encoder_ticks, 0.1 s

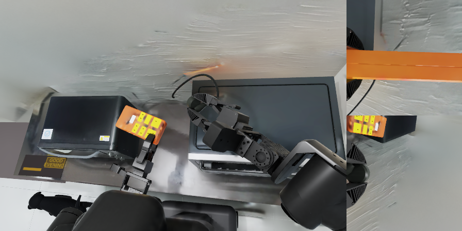R joints 68 -88 -107 -149 -91 39 9, 370 -113 650, 60 72 -34, 78 -46 42, 29. L joints 38 23 -26 -132 89 -18 -5, 353 104 320, 96 -27 0, 0 0 100, 40. Camera 150 -199 1215, 31 24 -92, 8 -97 -22
2823,1052,829,354,1010,2487,2147,29,2478,2309,1756,546,3058,1844,1997,40

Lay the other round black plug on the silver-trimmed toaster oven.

2849,1252,897,362,1205,2308,2388,0,2478,2309,1756,546,3057,1844,1997,0
